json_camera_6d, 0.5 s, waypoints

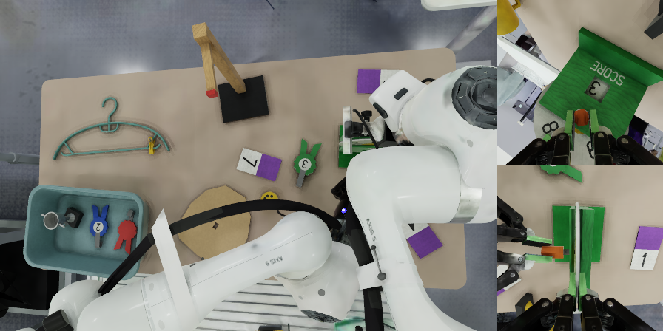R 288 -52 659, 11 5 99, 5 -100 4, 5. L 273 2 711, 45 -76 48, -70 3 71, 20. Camera 860, -19 -6 -98
{"right": {"position": [0.288, -0.052, 0.659], "rotation": [-0.992, -0.044, 0.116, 0.050, -0.998, 0.045], "gripper": 0.005}, "left": {"position": [0.273, 0.002, 0.711], "rotation": [0.553, 0.652, 0.519, -0.703, 0.030, 0.710], "gripper": 0.020}}

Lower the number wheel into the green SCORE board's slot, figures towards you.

{"right": {"position": [0.288, -0.051, 0.659], "rotation": [-0.993, -0.044, 0.114, 0.050, -0.997, 0.052], "gripper": 0.000}, "left": {"position": [0.274, -0.011, 0.713], "rotation": [0.552, 0.653, 0.518, -0.704, 0.032, 0.709], "gripper": 0.000}}
